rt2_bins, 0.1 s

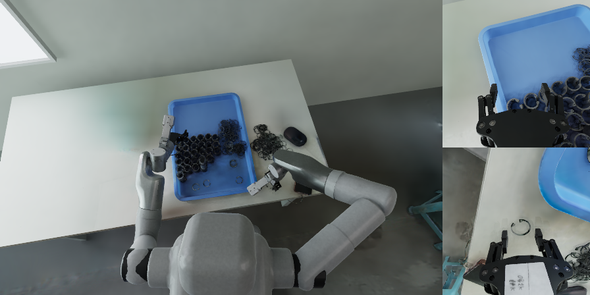R 349 -217 32, 0 0 -100, 83 56 0, 44. L 563 225 118, 80 -12 -59, -14 -99 1, 70. Camera 24 -5 1199, 39 2 -92, 3 -100 -1

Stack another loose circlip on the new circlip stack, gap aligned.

0 128 127 127 127 128 129 98 128 128 128 128 128 128 0
